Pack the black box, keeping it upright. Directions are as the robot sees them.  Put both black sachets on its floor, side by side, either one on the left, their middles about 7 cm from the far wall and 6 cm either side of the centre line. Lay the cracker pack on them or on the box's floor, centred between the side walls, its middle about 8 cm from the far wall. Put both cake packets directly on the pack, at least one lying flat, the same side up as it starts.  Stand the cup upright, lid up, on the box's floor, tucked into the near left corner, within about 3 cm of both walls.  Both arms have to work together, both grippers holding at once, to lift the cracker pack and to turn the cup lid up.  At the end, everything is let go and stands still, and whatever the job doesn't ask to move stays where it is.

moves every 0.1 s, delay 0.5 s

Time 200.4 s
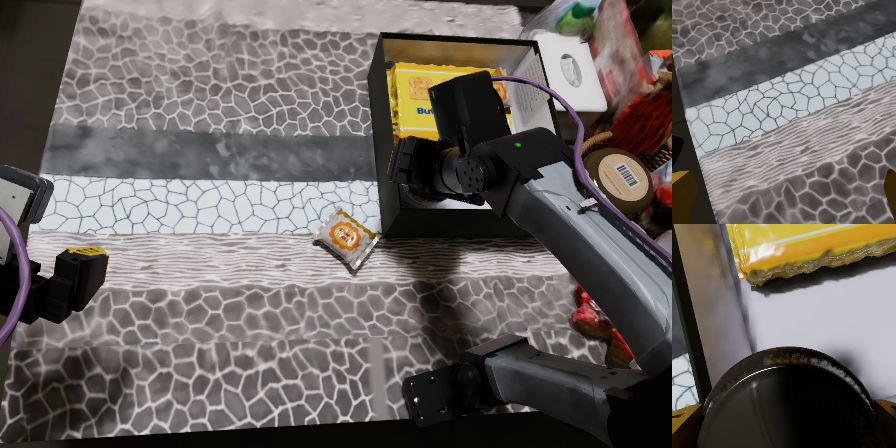C567 R553649332503588547599505485077 L442627297523573564596495472093

R504504504502502497500
R504504504501502497500
R504504504501502498500
R502505504
R502505503
R502505503
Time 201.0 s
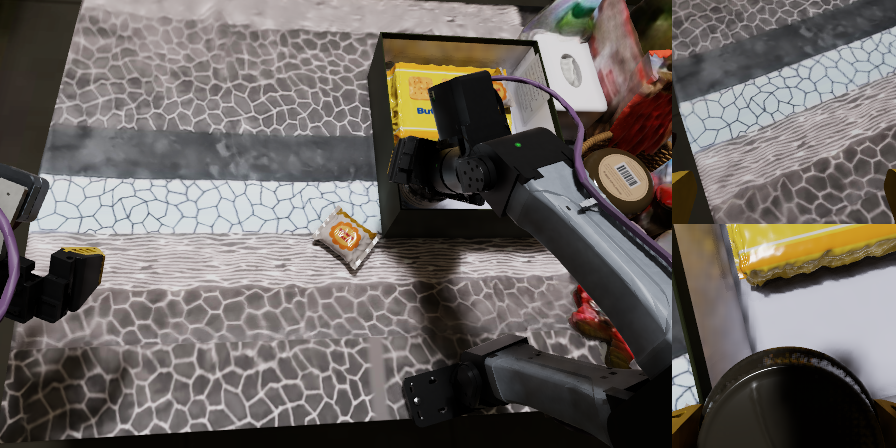C567 R553649332503588547599505484077 L442627297525574563596493471093

R502505503
R502505503
R502505503
R502505502
R502504501
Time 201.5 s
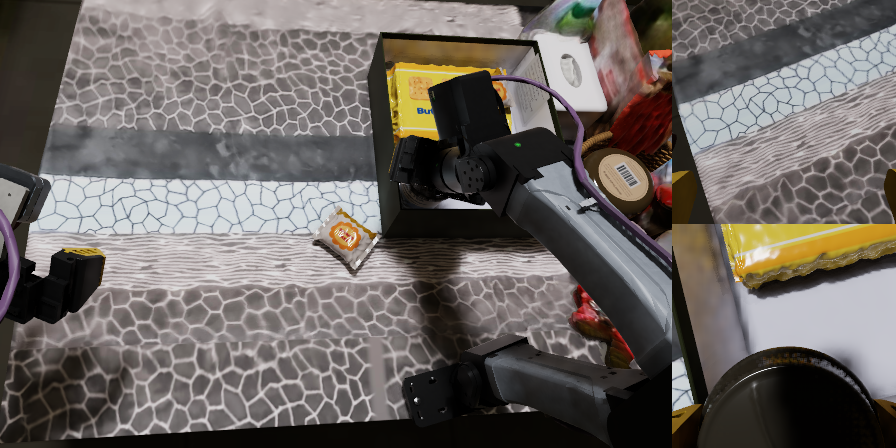C567 R554649332504588548599504484077 L443627297525574563595493470093

R501502500
hold
hold
hold
hold
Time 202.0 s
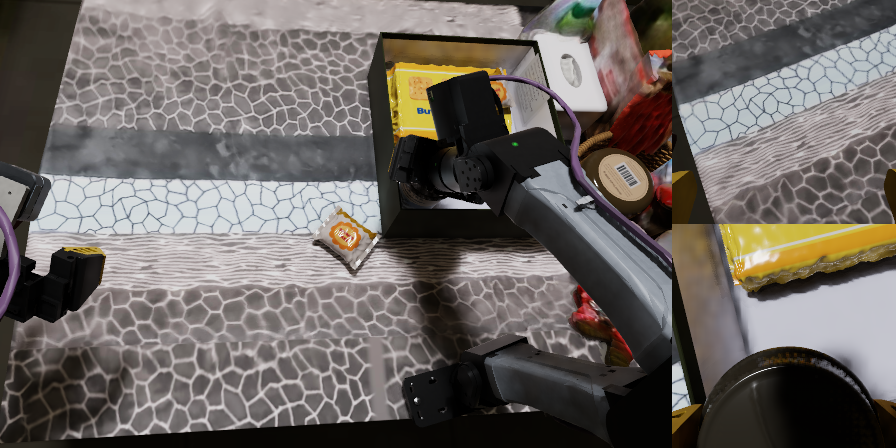C567 R554650333505588548599503483077 L443627297525574562595493470093

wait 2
R501505500
R501510500
R501511500
R500510500
R500508500
R500508499
R500508498498499500514
R500508497498499500512
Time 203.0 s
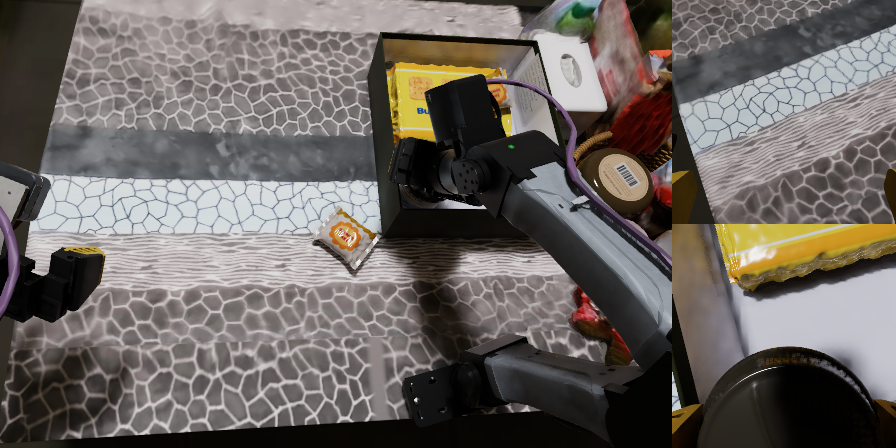C567 R554652333506588548598503483077 L442627297525574562595493470093

R500508496497499500507
R498508496497499501500
R498508496497499501500
R498508496497499501500
R498508496497498501500
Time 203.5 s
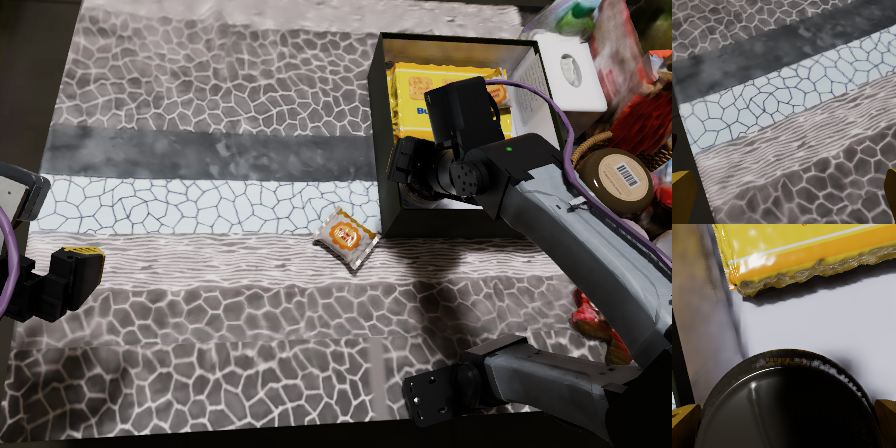C567 R554652334507586550598503482085 L442627297525574562595493470093

R498508496497499501500
R497501495497498501500
R497494495498498501500
R497481493
R497469491499498501500
R496455488
R497448485
R499441481
R502439477
R502442475496499499500
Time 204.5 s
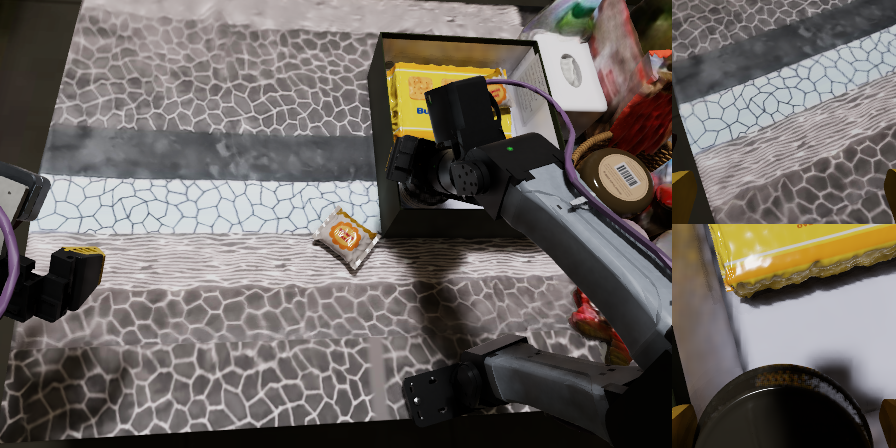C567 R555651334507587550598502482089 L442627297525574562595493470093

R503448474494499498500
R504464476492499497500
R505477479490500495500
R506493482491500496500
R506498484494500497500
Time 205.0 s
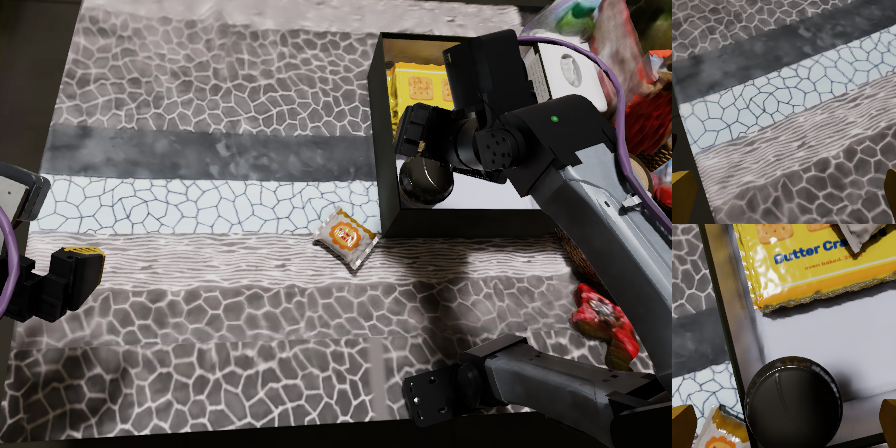C567 R552628334504584553598506483089 L442627297525574562595493470093

R506497485496500499500
R505495488
R505495488
R505495489
R504495489
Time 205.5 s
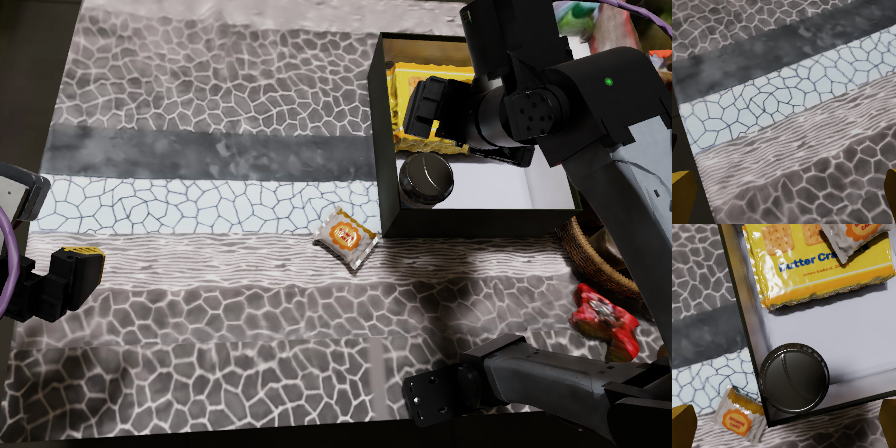C567 R552619331505586550598504483089 L442627297525574562595493470093

R504495489
R504495489
R504495489
R504495489
R504494490
R502493493
R501493496
R500495498
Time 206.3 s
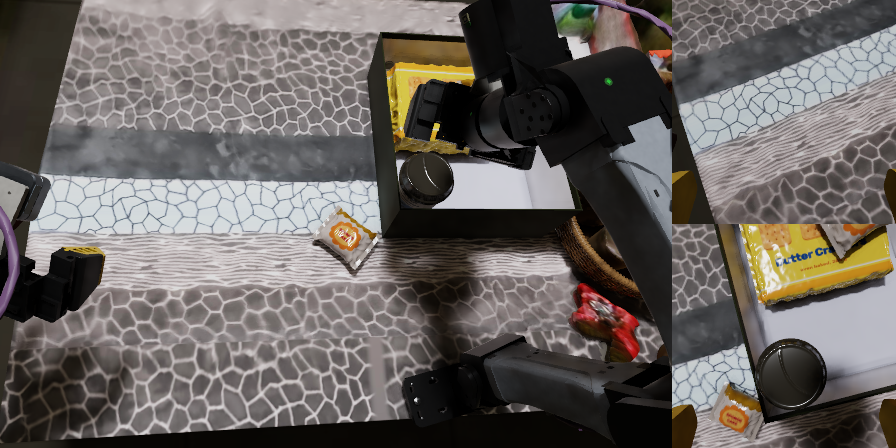C567 R552619330506587549598503483089 L442627297525574562595493470093

R500496499
R500495500
R499495500
R499495500
R499495500
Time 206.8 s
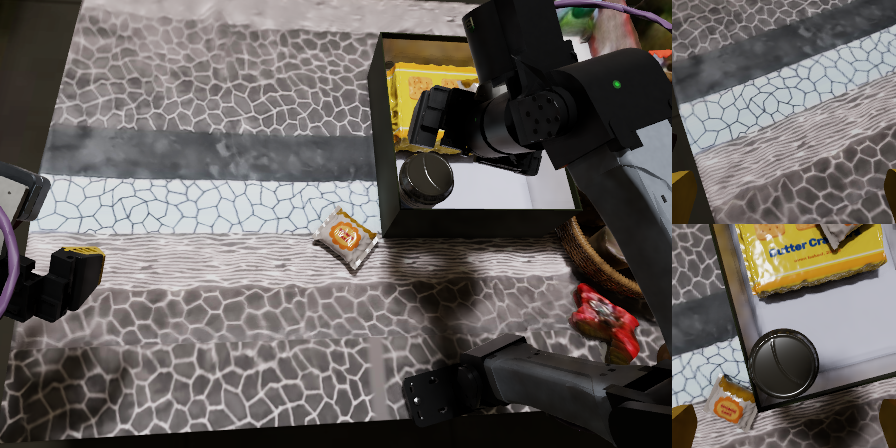C567 R553619328507588547598502483089 L442627297525574562595493470093

R500496500
R499496500
R499496500
R499496500
R500497500
R500497499
R500498499
R499498499
R500498499
R500498500
R500498500
R499498500
R499498500
R500498500
R500498500
R496491498501497500500
R493484496501494499500
R487470494504488498500
R483462493507483496500
R479458489510480496500
R478456486513479496500
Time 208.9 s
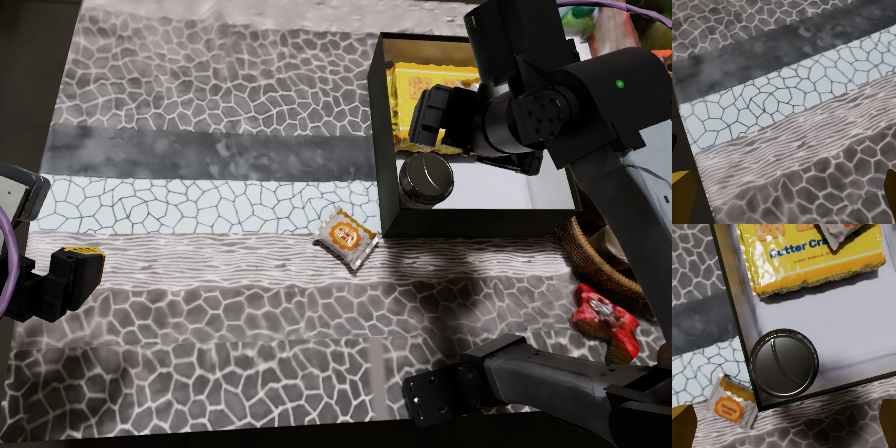C567 R553618328506588547598502483089 L442627297525574562595493470093

R472467485510478495500
R466476487508478494500
R474489493504484494500
R474507496500486492500
R472521499497486490500
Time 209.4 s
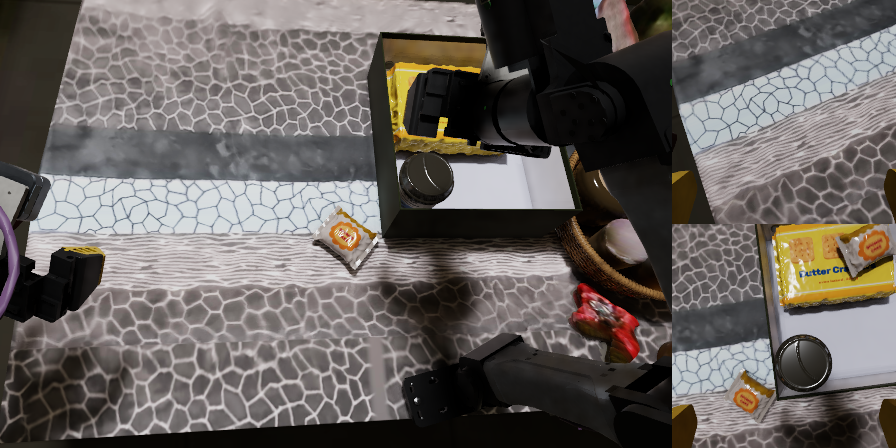C567 R547605325498583556600504498089 L442627297525574562595493470093

R471525499496486490500
R473535499494485489500
R476541500493484488500
R479536501494486490500
R478537501493484490500
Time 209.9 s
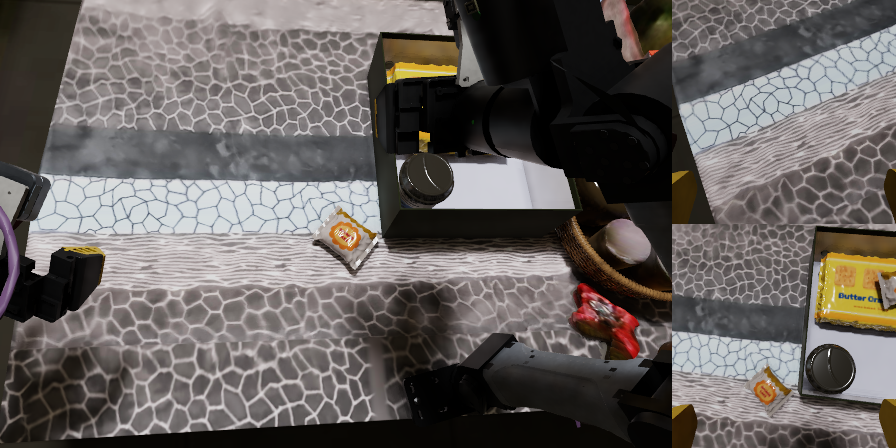C567 R536597319485578561598501522089 L442627297525574562595493470093

R478539499491482490500
R481546496487480488500
R484549494484480486500
R487549493482480485500
R491549491481480485500
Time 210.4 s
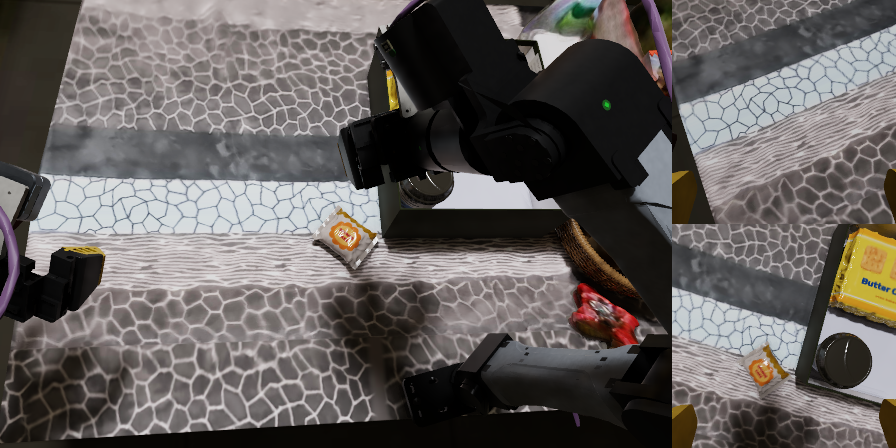C567 R530608317489585551592490537089 L442627297525574562595493470093

R492552491482479486500
R493554492483478487500
R492556494485477490500
R489556498488477494500
R489546500491481498500
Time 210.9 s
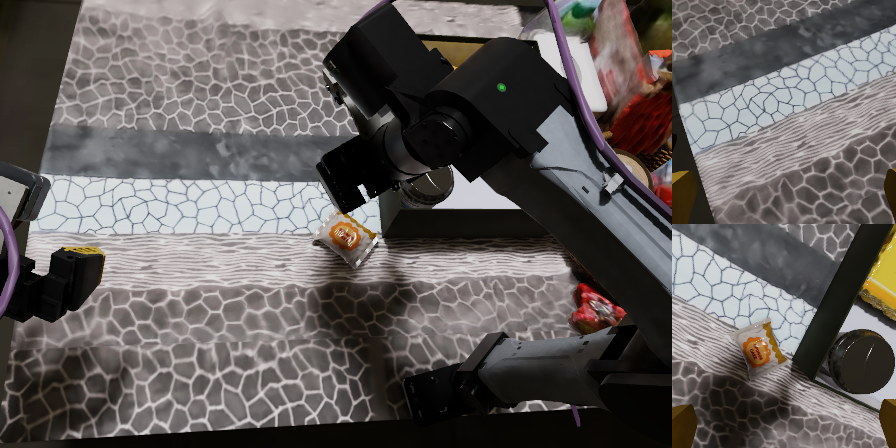C567 R526622316495593536581483555089 L442627297525574562595493470093

R489545501493481499500
R491547502493480499500
R493547501493482499500
R494547500492482499500
R494542500493484500500
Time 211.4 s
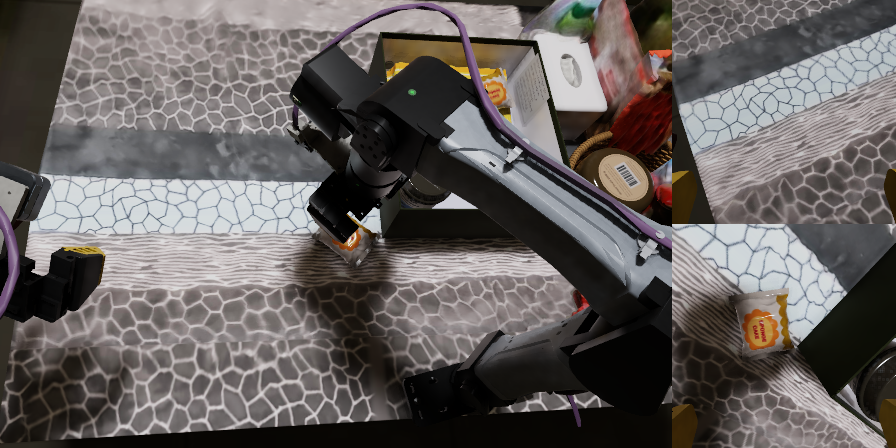C567 R526639314504598520563482576089 L442627297525574562595493470093

R495539500493485500500
R496535499493487500500
R497531499494489500500
R497528497494491500500
R498526496494492500500
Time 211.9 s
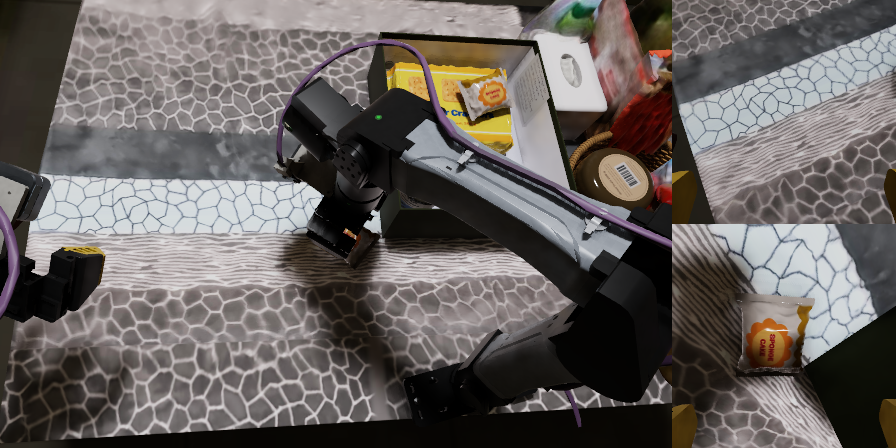C567 R525652314505599515546484588089 L442627297525574562595493470093

R499523496494494500500
R499514496495495501500
R498506496497496501500
R499505495497497501500
R499505495496498501500
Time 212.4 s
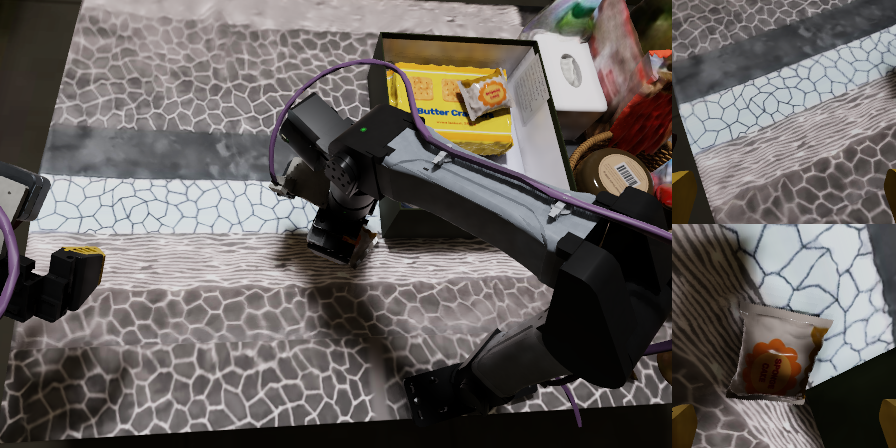C567 R524660315504599513534486593089 L442627297525574562595493470093

R499505496497498501500
R498505496497498502500
R498505496497498502500
R499505496497498502500
R498505496497498502500
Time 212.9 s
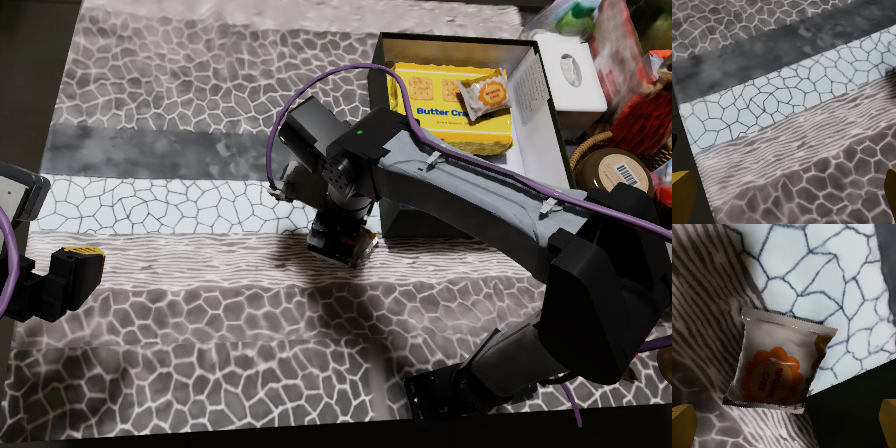C567 R524662315504599513531487594089 L442627297525574562595493470093

R498505496497498502500
R498505496497498502500
R498505496497498502500
R498505496497498502500
R499505496497498501500
R501505497
R501504498
R502504498
R502504498
R502504498
R502504498
R502504498
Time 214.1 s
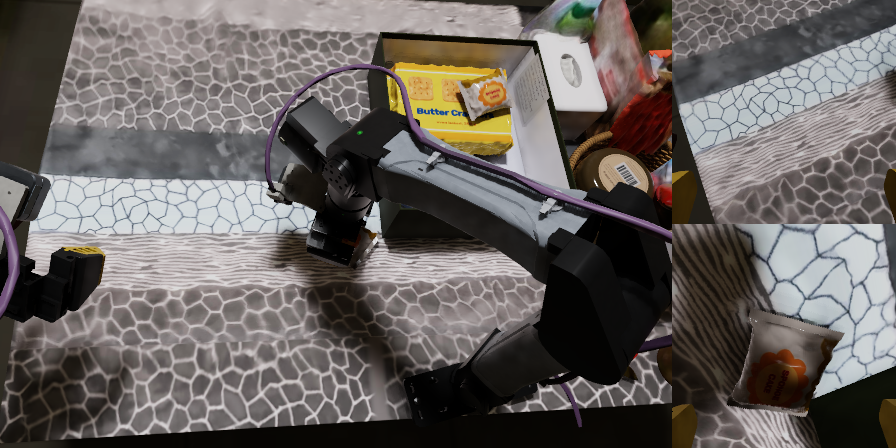C567 R524662314502599511529489595089 L442627297525574562595493470093

R502503499
R501502500
R501502500
R501502500
R501502500
R501502500
R501502500
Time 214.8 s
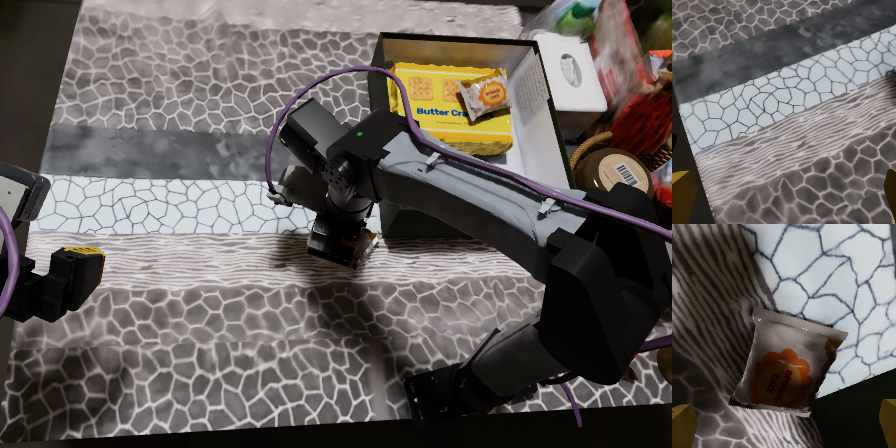C567 R524663314502599510529489595089 L442627297525574562595493470093

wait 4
R502507500
R503514500
R506525500499499499500
R506531500499498499500
R503524502
R499521504
R496518506502498502500
R497516505
R498516504
R498513504
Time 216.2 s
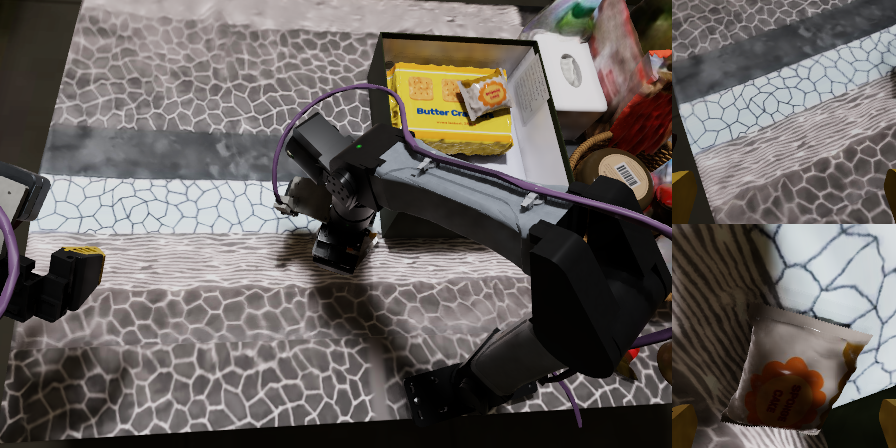C567 R527672312505600507528491596089 L442627297525574562595493470093

R498511503
R498509502
R498507502
R497501503
R495496503501499502500
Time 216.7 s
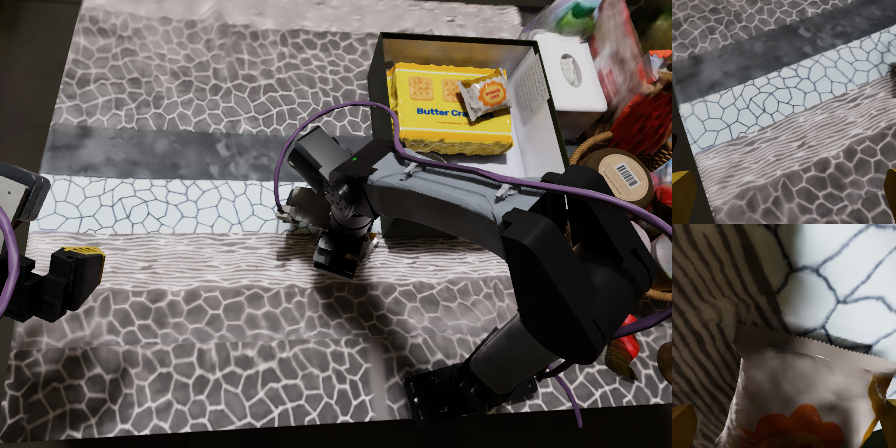C567 R527678314504600509527491596089 L442627297525574562595493470093

R495496503
R495496503
R496496503
R496496503
R496496503
R496496503
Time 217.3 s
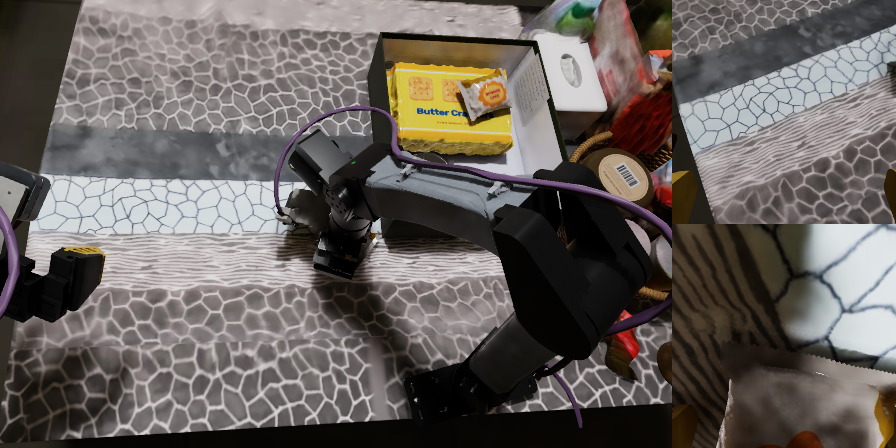C567 R527680314503600509526491596089 L442627297525574562595493470093

R496496503
R496496503
R496496503
R496496503
R496496503
R497496503
R497496503
R497497502
R498497502
R498497502
R498497502
R498497502
R498497502
